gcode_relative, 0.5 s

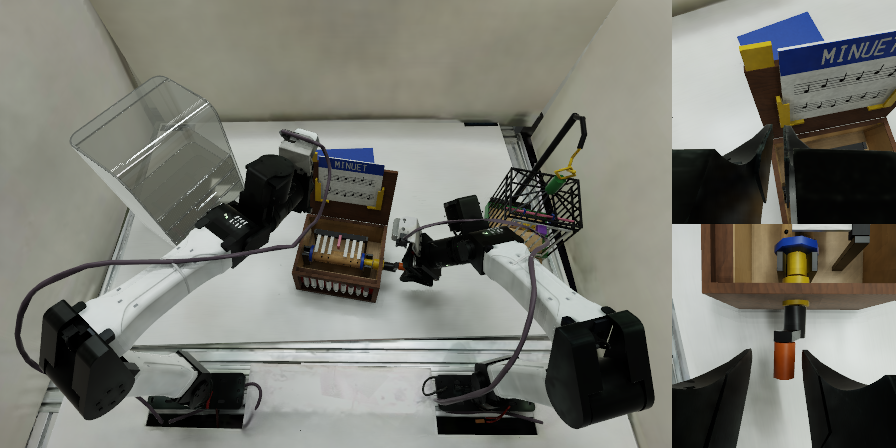R 247 -144 108, 12 74 -66, 98 -18 -3, 41. L 372 70 263, 85 -34 -40, -36 -93 1, 10. Camera -80 2 882, 50 1 -87, 1 -100 -1

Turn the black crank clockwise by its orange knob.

T1 G91 G1 X-0.6 Y0.4 Z1.2 A0.2 B-0.1 C0.2 S0.0
T2 G91 G1 X-48.9 Y-22.7 Z-11.7 A0.8 B4.4 C6.0 S26.3
